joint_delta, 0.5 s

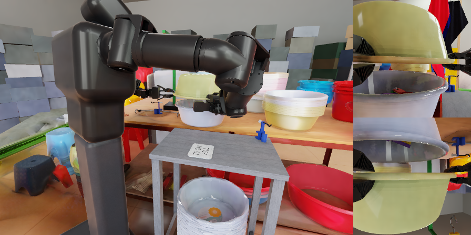R joints -78 -68 104 -99 19 -15 -29, 530 -155 190, 62 78 0, 1 -1 100, 11. L joints -64 67 -85 -97 -24 -20 22, 531 131 192, 58 -81 -1, -1 1 -100, 11. Camera -275 -706 360, 68 68 -28, 71 -71 0

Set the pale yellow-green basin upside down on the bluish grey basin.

R503517502530502489491489 L500478498533497494506489
